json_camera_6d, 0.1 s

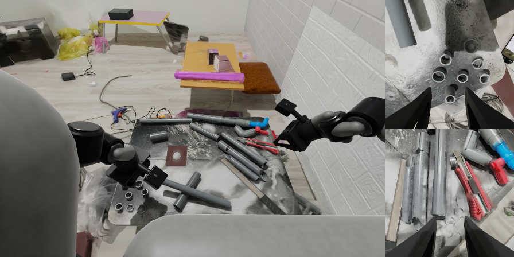R 279 37 612, -38 30 87, 70 -53 48, 30. L -162 148 552, 2 68 73, -49 65 -58, 36. Base. Camera 611, -2 -68 -73
{"right": {"position": [0.279, 0.037, 0.612], "rotation": [-0.606, -0.795, 0.009, 0.698, -0.527, 0.484], "gripper": 0.030}, "left": {"position": [-0.162, 0.148, 0.552], "rotation": [0.873, 0.345, -0.345, -0.487, 0.650, -0.584], "gripper": 0.036}, "base": [0.000, 0.000, 0.000]}

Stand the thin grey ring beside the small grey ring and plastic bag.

{"done": true}
